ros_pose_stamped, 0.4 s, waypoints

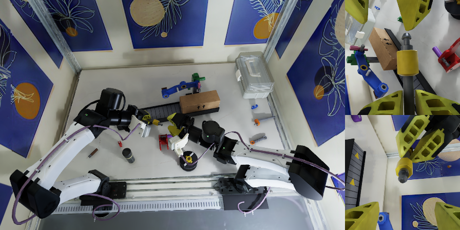R 203 -4 245, 53 84 -7, 15 -2 99, 54. L 223 86 246, 29 -71 -63, -63 35 -69, 10. Camera -196 -23 941, 53 1 -85, -3 -100 -3
right_pose: {position: {x: 0.2026, y: -0.0036, z: 0.2445}, orientation: {x: 0.252, y: 0.687, z: 0.667, w: 0.144}}
right_gripper: {position: 0.0542}
left_pose: {position: {x: 0.2227, y: 0.0863, z: 0.2461}, orientation: {x: 0.375, y: -0.823, z: 0.427, w: 0.016}}
left_gripper: {position: 0.0097}

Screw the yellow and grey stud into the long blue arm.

right_pose: {position: {x: 0.1815, y: 0.0049, z: 0.2419}, orientation: {x: 0.201, y: 0.683, z: 0.685, w: 0.157}}
right_gripper: {position: 0.0545}
left_pose: {position: {x: 0.2227, y: 0.0862, z: 0.2463}, orientation: {x: 0.374, y: -0.823, z: 0.427, w: 0.016}}
left_gripper: {position: 0.0000}
